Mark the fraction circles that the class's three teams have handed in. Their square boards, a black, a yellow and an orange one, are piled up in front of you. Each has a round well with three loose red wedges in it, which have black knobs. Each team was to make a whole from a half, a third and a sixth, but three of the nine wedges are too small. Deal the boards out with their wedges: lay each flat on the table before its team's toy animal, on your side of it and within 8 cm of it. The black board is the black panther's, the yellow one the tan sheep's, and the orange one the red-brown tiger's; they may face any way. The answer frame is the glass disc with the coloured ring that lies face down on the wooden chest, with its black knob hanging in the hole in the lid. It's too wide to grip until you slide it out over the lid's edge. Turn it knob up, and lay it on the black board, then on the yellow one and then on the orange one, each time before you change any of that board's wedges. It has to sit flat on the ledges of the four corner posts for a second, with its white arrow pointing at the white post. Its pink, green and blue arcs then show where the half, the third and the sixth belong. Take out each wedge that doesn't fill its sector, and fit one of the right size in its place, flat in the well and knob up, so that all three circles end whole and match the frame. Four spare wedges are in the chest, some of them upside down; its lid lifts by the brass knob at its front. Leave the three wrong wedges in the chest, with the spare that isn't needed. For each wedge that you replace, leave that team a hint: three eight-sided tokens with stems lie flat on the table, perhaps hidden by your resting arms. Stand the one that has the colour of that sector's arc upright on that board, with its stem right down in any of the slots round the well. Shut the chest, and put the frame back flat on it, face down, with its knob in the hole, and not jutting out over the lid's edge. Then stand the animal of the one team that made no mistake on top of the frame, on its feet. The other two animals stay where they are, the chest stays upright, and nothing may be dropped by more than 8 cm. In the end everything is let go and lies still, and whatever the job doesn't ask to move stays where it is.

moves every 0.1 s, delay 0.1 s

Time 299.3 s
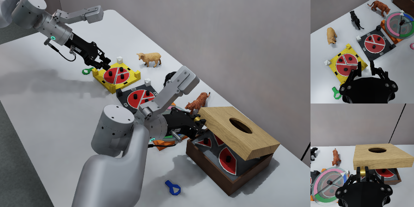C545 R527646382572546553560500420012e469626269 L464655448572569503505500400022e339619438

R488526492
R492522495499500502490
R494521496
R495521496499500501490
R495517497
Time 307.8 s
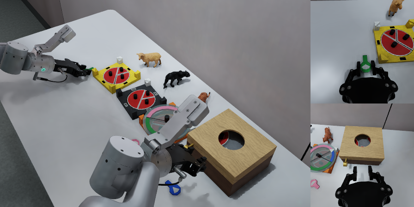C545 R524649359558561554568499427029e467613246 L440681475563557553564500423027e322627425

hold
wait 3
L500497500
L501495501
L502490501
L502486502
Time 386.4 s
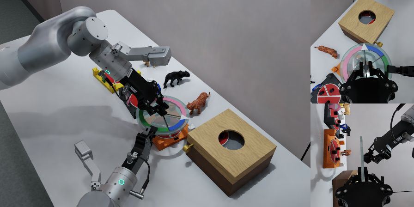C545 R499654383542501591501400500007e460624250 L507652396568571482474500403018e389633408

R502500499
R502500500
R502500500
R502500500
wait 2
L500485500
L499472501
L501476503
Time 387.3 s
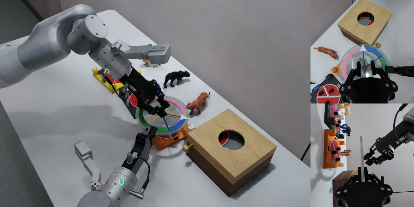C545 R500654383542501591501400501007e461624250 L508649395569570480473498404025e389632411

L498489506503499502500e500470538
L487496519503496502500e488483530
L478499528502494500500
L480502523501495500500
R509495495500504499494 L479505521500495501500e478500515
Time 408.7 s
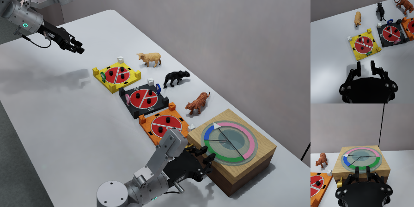C545 R533657367580514558559500419019e443641258 L443647459566571523534500406025e320596442

R504503505
R504503504500499500500
R503503504
R502502503
R500502502
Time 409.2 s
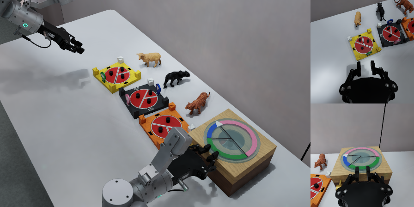C545 R535657368580513559559500419019e444641259 L443647459566571523534500406025e320596442

R499502501
R499502501
R499502501
R499502501
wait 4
R498498499
R496496497
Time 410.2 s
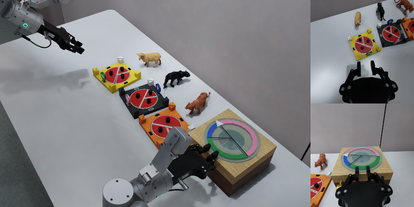C545 R535657369580514559560500420019e444641260 L443647459566571523534500406025e320596442

R494489497
R495484497
R498486513498498503540
R501491528494496506540
R502490530495496505531
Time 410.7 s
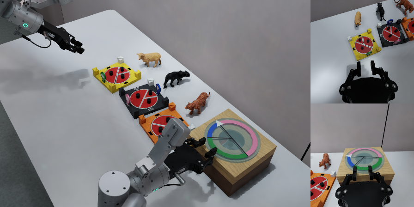C545 R532654372578519560561499421039e445641260 L443647459566571523534500406025e320596442

R502493531495497505513
R502499533494496506500
R502496538494495506500
R503496524496497504500
R502496525496497504500
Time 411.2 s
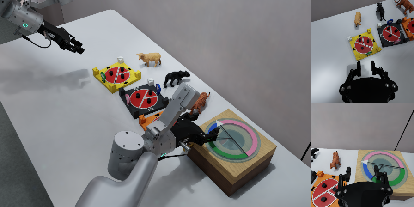C545 R533652388570533563567498426061e453640275 L443647459566571523534500406025e320596442

R502501530494496506500
R502497538493495507500
R503496525496498505500
R503496525496498504500
R502501530493496506500
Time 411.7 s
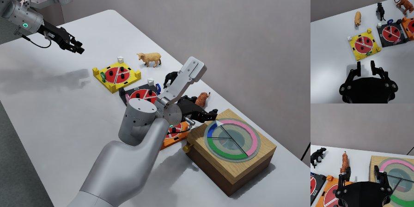C545 R533653402562546563572498430061e460637289 L443647459566571523534500406025e320596442

R502497537493495507500
R503496524496497504500
R503502523496498504500
R503510527494497506500
R501507530494496506500
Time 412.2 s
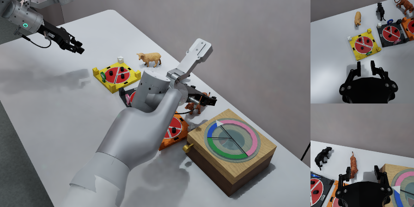C545 R533654416553559561576499435061e465629304 L443647459566571523534500406025e320596442

R503505522495497504500
R503509513497499503500
R502512507
R502513503499500501500
R501510503
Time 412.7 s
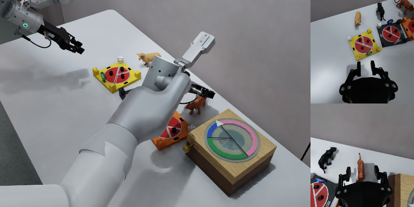C545 R534659425546565560579500438061e467622315 L443647459566571523534500406025e320596442

R502507502
R501507503499500500500e504494502
R501507502e505493502
R504506500498500499500
R504507499
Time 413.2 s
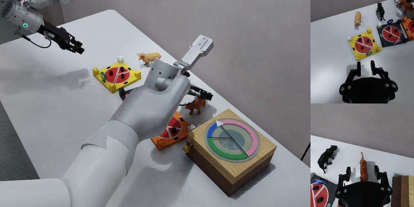C545 R533663427545566559579500439061e467620316 L443647459566571523534500406025e320596442

R501503500
hold
hold
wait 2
R501508499500499500500
R501514499
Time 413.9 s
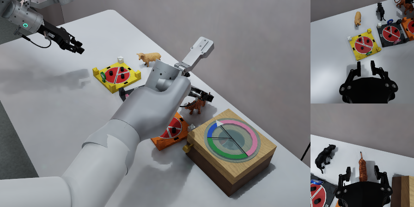C545 R534664427545567559579500439061e467619317 L443647459566571523534500406025e320596442

R502517497
R501514498500499500500
R499509499
R500508499
R502508498
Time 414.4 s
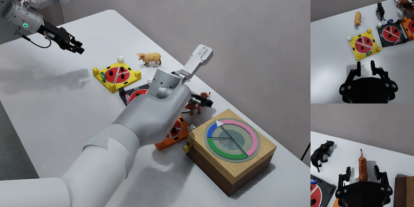C545 R534670427544566560580500441061e467620317 L443647459566571523534500406025e320596442

R501509499
R499509500
R499508500e503496500
R499505500e504496499
R504501498
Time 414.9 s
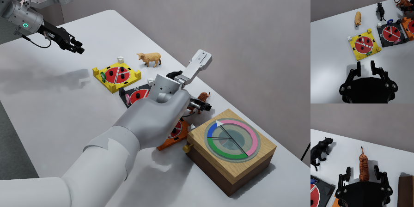C545 R533673427544567560581501441061e467619317 L443647459566571523534500406025e320596442

R503500498
R502500499
R501500499500500500460
R501500499500500501460
R501500499500500501460
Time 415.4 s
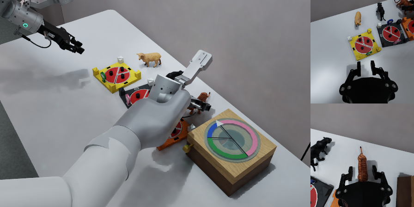C545 R534674426544567560580500441041e467619317 L443647459566571523534500406025e320596442

R501499499500500500468
R501500500500500500474
R500500500500500500475
R499500501500500500475
R499500501
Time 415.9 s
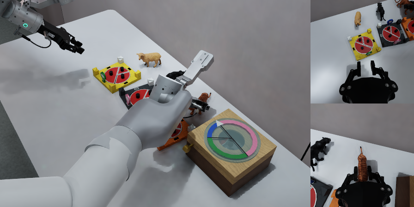C545 R534674426544567560580500441026e468619317 L443647459566571523534500406025e320596442

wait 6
R501495501
R501491501
R501483502
R502479501
R503470499
R501463498
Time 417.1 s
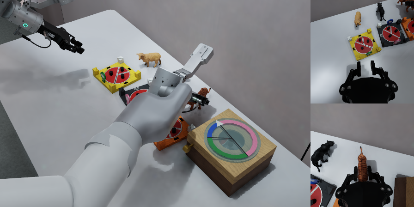C545 R534668427544567560581500441026e469618316 L443647459566571523534500406025e320596442

R503452494
R505447488501502500490
R509458478501505499490
R508472473502506499490
R508485469501506500490e506506477
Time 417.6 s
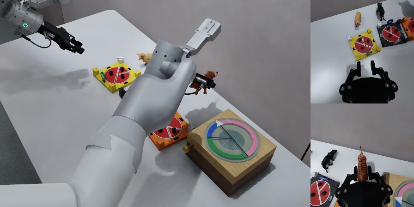C545 R536648420547567558578500437026e472617311 L443647459566571523534500406025e320596442

R508491467500506500490e505506475
R510495464499506499490
R508500465500506501490
R509499464501507501490
R509499464501507500490
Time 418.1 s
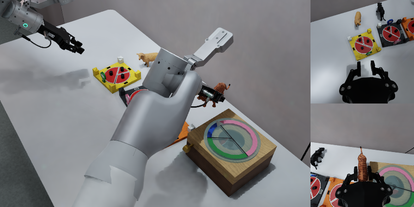C545 R540644403553567552570500429026e473621300 L443647459566571523534500406025e320596442

R509499464500506500490e502504473
R509501464500506500490e503501471
R510500465500507499490
R506502471500505500490
R505500479500504500490
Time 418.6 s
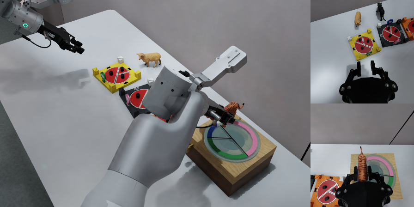C545 R544645387558567546562500421026e473624288 L443647459566571523534500406025e320596442

R505503483500503500490e503496484
R503506487500502500490e504494484
R504506486
R501504491500502500490
R501505492
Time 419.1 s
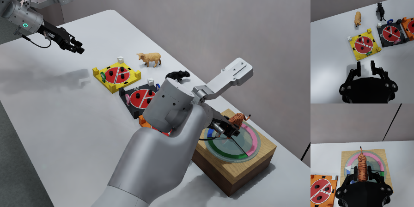C545 R546647379560567544558500419026e473624282 L443647459566571523534500406025e320596442

R502503494e503496492
R502503495e504495492
R501504497
R500504500
R500505500
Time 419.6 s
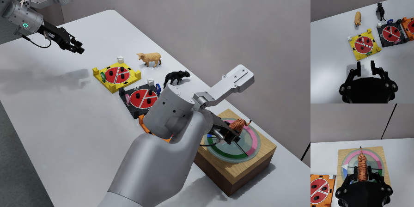C545 R546649377561567543557501418026e473624279 L443647459566571523534500406025e320596442

R501503499
R501502499
hold
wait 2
R501501499499501500531
R500501499499501500531
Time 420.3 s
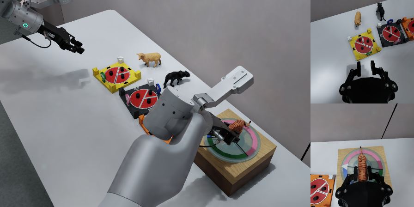C545 R546650377561567543557501418027e473624279 L443647459566571523534500406025e320596442

R499500500500500500526
R499500500500499500509
hold
hold
hold
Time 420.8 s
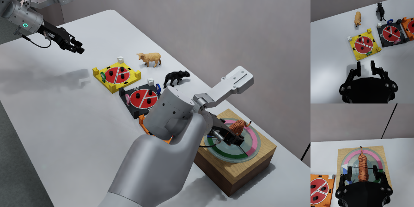C545 R546650377561567543557500418055e473624279 L443647459566571523534500406025e320596442

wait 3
R500487500
R500474500
R492466488
R482469475
R479482467
R481490472e497492463
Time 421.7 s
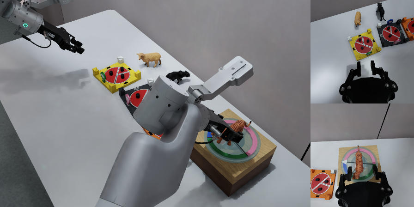C545 R541639370561567542557500418055e473623275 L443647459566571523534500406025e320596442

R484496477e500487466
R489497481
R491499489
R493498491
R494497491e500491485
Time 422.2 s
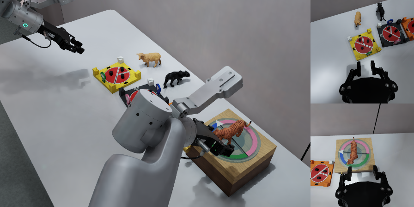C545 R535637361561567543558500418055e472620262 L443647459566571523534500406025e320596442

R495498491e501489484
R495498493
R495498495
R496499494
R497498494
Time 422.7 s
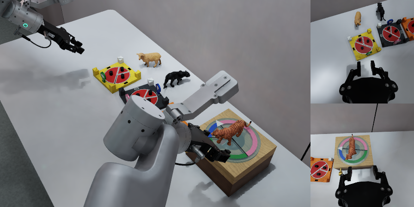C545 R532636357561567543557500418055e471617256 L443647459566571523534500406025e320596442

R496499495
R498499497e500494494
Re501495496
hold
R499499501
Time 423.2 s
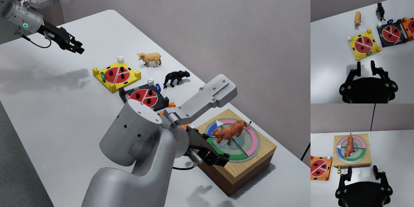C545 R531636354561567542557500418055e471615254 L443647459566571523534500406025e320596442

hold
hold
hold
hold
hold
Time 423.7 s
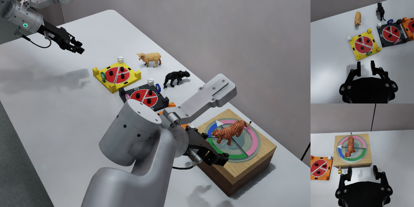C545 R531636355561567543557500418055e471615253 L443647459566571523534500406025e320596442

hold
hold
hold
hold
hold
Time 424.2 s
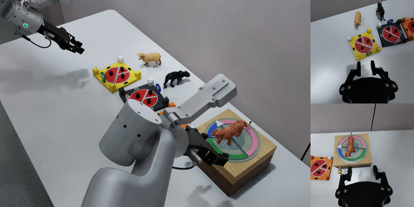C545 R531636355561567543557500418055e471615253 L443647459566571523534500406025e320596442

hold
hold
hold
hold
hold
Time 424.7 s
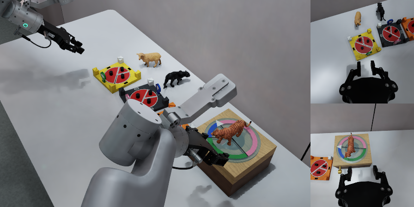C545 R531636355561567543557500418055e471615253 L443647459566571523534500406025e320596442

done
